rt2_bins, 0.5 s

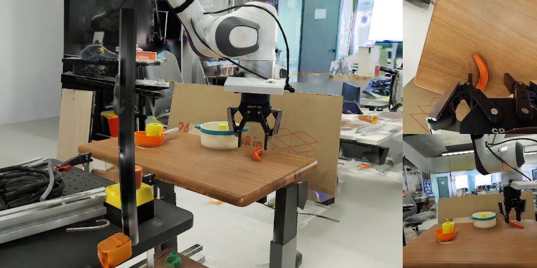R 632 -194 30, -2 1 -100, -47 88 2, 60. Camera -116 -754 273, 69 69 -23, 71 -71 0

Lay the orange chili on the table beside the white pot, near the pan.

0 128 128 122 128 128 128 82
